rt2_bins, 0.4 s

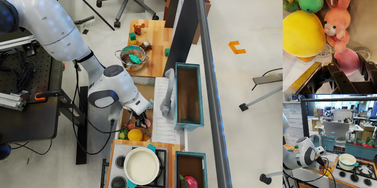R 683 -189 -63, 31 -30 -90, 14 95 -27, 34. Camera 647 -460 779, 3 45 -89, 100 -8 -1

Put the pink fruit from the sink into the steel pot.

0 104 183 192 135 141 160 255
